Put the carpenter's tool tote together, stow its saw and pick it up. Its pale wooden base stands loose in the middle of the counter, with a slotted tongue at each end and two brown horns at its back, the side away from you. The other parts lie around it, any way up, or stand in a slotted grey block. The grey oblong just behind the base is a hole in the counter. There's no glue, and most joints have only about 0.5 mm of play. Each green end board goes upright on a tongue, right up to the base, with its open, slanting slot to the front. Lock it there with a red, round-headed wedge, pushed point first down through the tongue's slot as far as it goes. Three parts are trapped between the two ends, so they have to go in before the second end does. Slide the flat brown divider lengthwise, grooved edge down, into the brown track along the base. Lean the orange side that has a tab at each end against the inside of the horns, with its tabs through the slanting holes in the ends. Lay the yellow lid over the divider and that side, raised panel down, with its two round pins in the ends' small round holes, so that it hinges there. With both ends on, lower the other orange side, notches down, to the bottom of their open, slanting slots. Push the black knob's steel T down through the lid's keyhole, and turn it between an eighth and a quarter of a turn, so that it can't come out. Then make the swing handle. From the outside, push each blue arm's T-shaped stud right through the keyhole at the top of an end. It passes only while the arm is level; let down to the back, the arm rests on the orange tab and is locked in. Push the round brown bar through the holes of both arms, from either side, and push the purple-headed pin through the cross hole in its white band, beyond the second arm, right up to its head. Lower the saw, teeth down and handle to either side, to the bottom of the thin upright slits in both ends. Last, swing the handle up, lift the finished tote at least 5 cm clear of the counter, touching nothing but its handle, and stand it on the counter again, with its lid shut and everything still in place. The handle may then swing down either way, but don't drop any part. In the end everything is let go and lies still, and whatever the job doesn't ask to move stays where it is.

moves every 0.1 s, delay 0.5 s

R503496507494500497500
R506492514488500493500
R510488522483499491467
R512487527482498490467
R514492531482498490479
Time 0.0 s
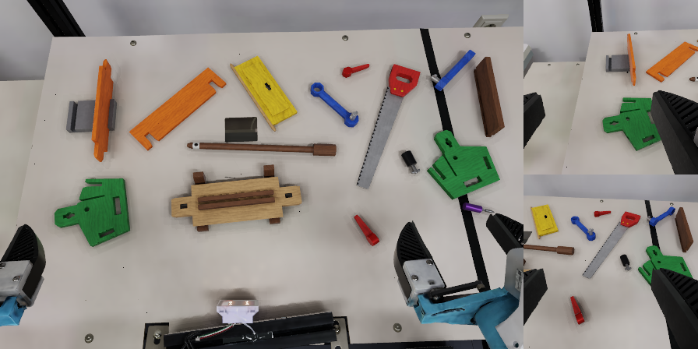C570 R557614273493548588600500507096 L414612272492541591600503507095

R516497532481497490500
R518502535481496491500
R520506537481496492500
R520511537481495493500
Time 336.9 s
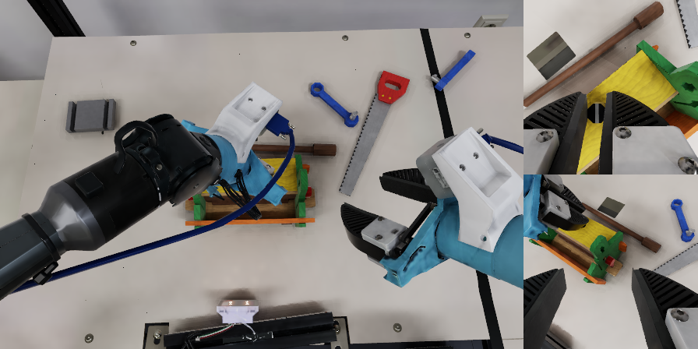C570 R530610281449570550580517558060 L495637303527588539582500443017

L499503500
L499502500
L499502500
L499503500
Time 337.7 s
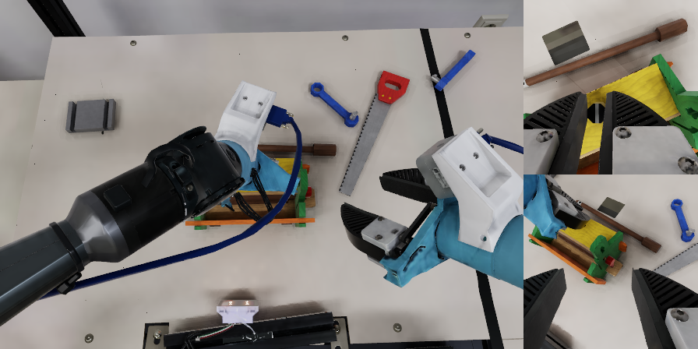C570 R530610281449570550580517558060 L494637304516588544594500465017

L499502500
R502501515499500498500 L499502500500500500518
R504501530498500497500 L499502500500500500518
R506500542498500495500 L499502500500500500515
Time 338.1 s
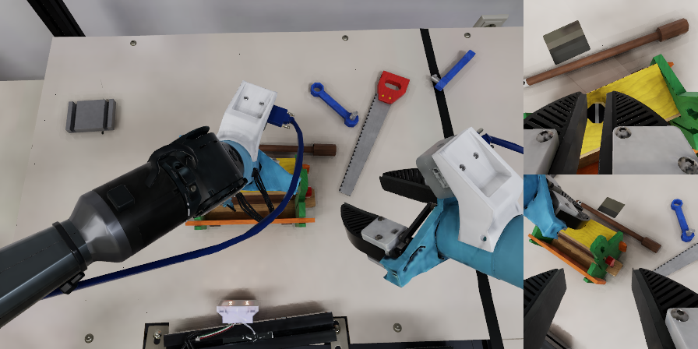C570 R530610281449570550580517558060 L494637304516588544594501465017

R508504546499500493494 L500496501
R507507547500499493494 L502492502
R507510547499499493500 L502492502
R505507532500499495500 L502492502
R504509532500499495500 L500486498
R502513534500499494500 L499481495
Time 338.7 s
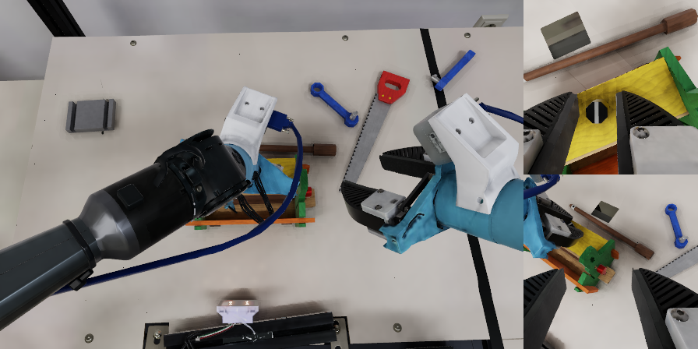C570 R531609290451573547580517557059 L493640303514590542594502465033

R502516542500498493500 L497478492
R503512531501499494500 L497485492
R502514530501499495500 L498488493
R501517532501499494500 L498490493
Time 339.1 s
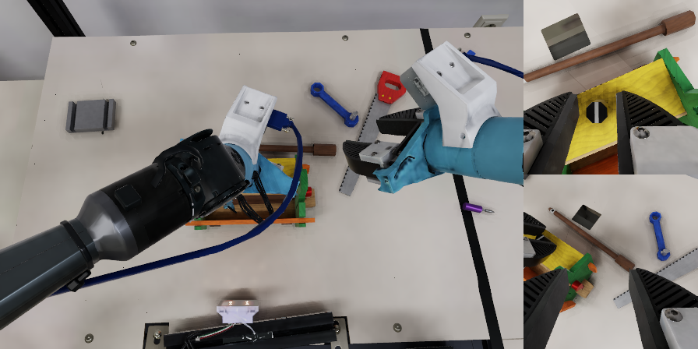C570 R532612303454577545580514558055 L493639303514589543594502465033

R500521539500498494500 L498489492
R501516529501499495500 L499491494
R501517528501499495500 L500494496
R499521530501498494500 L501497497
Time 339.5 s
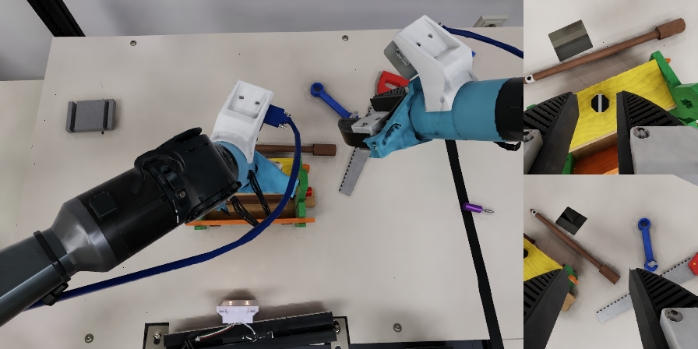C570 R532616313457579543580511559055 L493633302516588544594501465033

R498525536501497494500 L501498497
R499519526501498495500 L501497497
R499521524501498495500 L500498498
R497524526501498495500
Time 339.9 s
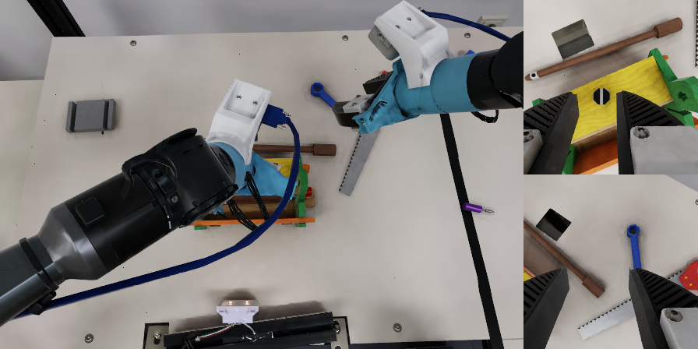C570 R532622323460582541579509560055 L492631301515588544594501465033

R496527530501498494500
R497522523501498495500
R497519518501498496500
R497517516501499497500
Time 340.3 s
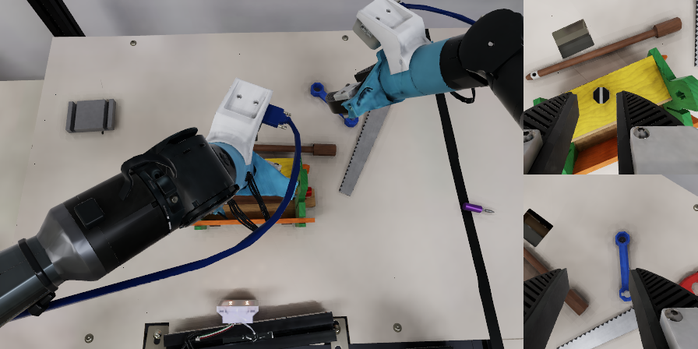C570 R532629332462584539578506562055 L492630300515588544594501465033

R497516515502499497500
R497514513502499497500
R498511511502499497500
R498509510502499497500
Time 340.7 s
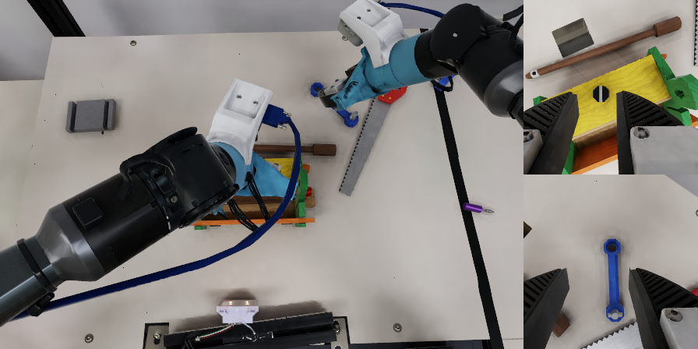C570 R530637339465586538577503564055 L492630300515589544594501466033

R498508509502499498500
R498507509
R498507508502499498500
R498506508
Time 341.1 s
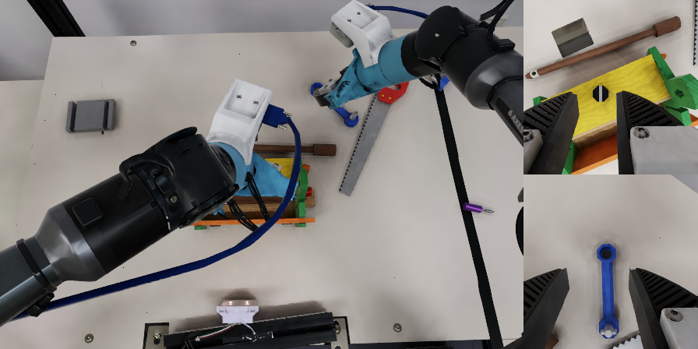C570 R529643342466587537577503564055 L492630300515589544594501465033

R498504506
R499502505
R499500504
R499499504
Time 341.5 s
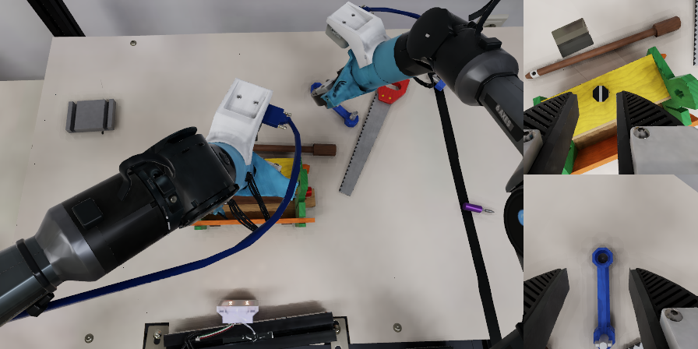C570 R529646344467587537576502565055 L492630300515589544594501465033

R499500503
R499500503
R500500502
hold
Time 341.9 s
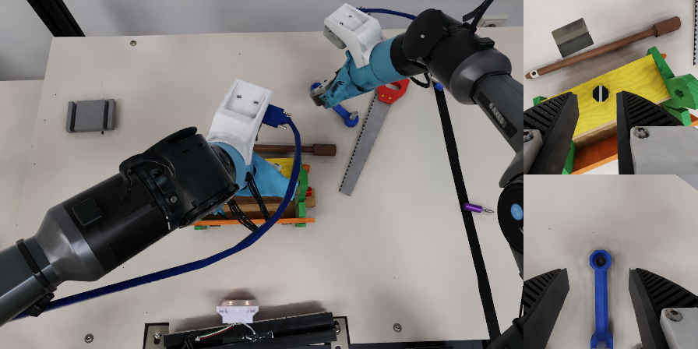C570 R529647345467587537576501565055 L492630300515589544594501465033

hold
hold
hold
hold
R496509502499500500492
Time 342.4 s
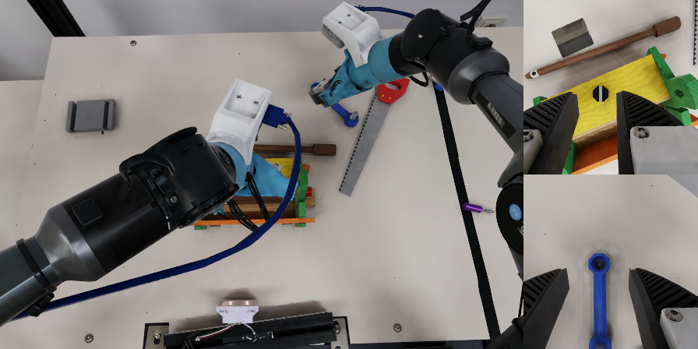C570 R528647346468587538576500565055 L492630300515589544594501465033

R493516504499500500492
R493517505499500500495
R494514505
R495510507
R495507507
R495506507
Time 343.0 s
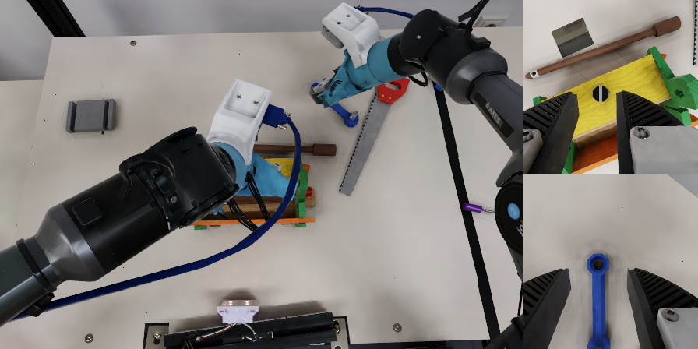C570 R528648346468587538576499565050 L492630300515589544594501465033

R495505506
R494505505
R494505505
R495504505
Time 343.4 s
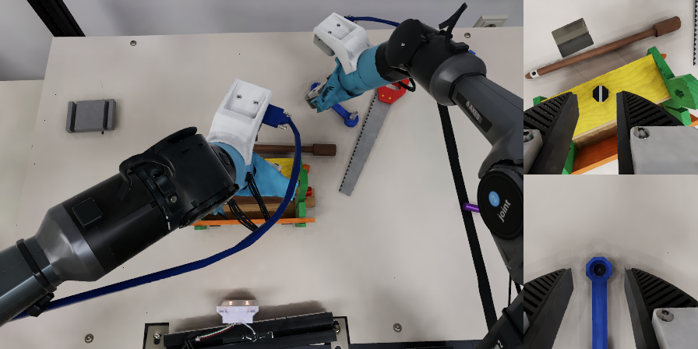C570 R527654347469588536575499566047 L492630300515589544594501465033

R496504503
R498504500
R498504499
R498504499
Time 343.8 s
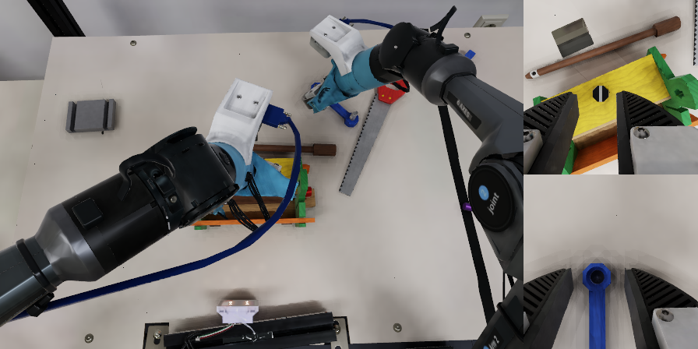C570 R526656349469588537575499566047 L492630300515589544594501465033

R498504499499500501460
R499503499499500501460
R500503499499500500468
R501503499499500500477
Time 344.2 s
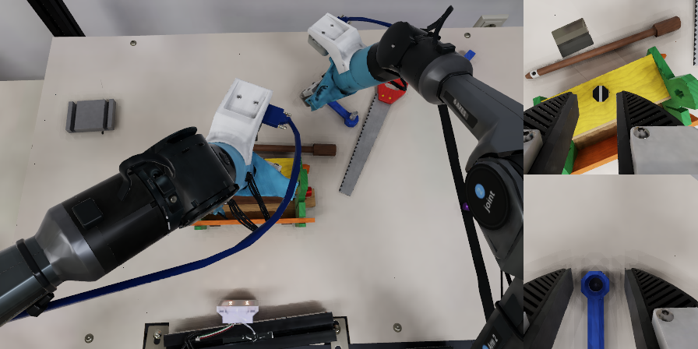C570 R525656350469587538575498566047 L492630300515589544594501465033

R501503499499500500477
R502503499499500500478
R501503498
R500503498
